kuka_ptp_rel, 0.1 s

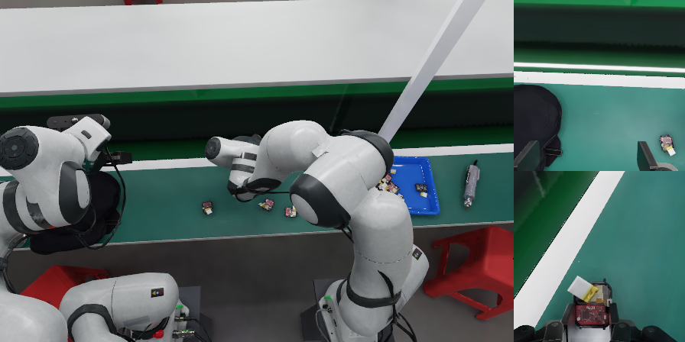R joints 39 26 -2 -121 -42 130 135, 484 -71 46, 22 -50 -84, -91 -41 1, 35. L joints 4 -63 7 -160 4 124 6, 347 371 386, 46 2 -89, 4 -100 0, 90. Camera -99 6 1113, 48 -3 -88, -6 -100 1

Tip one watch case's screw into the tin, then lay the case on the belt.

R: PTP_REL {A1 1.32, A2 0.98, A3 -0.33, A4 0.92, A5 -1.18, A6 -2.05, A7 1.31}
R: GRIP(20.2)
